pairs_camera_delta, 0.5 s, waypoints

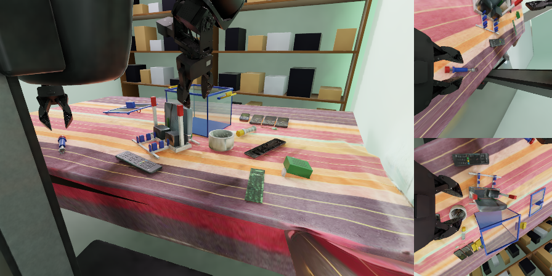R -34 -114 672, -1 59 81, 73 -54 41, 61. L -530 -40 765, 38 87 -31, -85 20 -48, 40. Camera 321, 0 -93 -38

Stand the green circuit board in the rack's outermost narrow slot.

R: position x=+164 y=+125 z=-91 rotation rx=-19.3 ry=+33.6 rz=+16.9 grip=+1 | L: position x=+0 y=+0 z=+0 rotation rx=+0.0 ry=-0.1 rz=+0.0 grip=+1
